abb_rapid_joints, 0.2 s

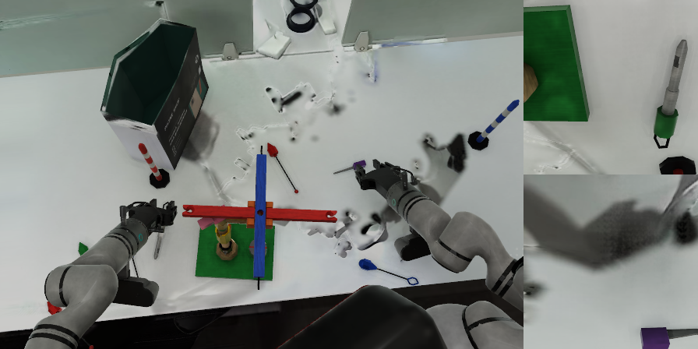R joints -26 105 -116 -106 -14 38 -131, 309 -356 61, 69 -20 -70, 29 96 1, 34. L joints -52 -93 142 60 98 28 7, 475 53 88, 40 -48 -78, 67 73 -10, 34. Camera 124 49 1017, 30 -20 -93, -57 -82 0
T_ROB_R: MoveAbsJ [-26.2,105.1,-116.3,-106.4,-14.1,37.9,-131.3], vmax, fine, tool0;
T_ROB_R: g_MoveTo 33.8;
T_ROB_L: MoveAbsJ [-52.3,-92.9,141.9,60.1,97.7,28.2,7.3], vmax, fine, tool0;
T_ROB_L: g_MoveTo 33.5;

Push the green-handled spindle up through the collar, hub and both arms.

T_ROB_R: g_MoveTo 34.1;
T_ROB_L: MoveAbsJ [-53.8,-94.3,143.1,58.3,100.5,27.3,5.5], vmax, fine, tool0;
T_ROB_L: g_MoveTo 34.5;
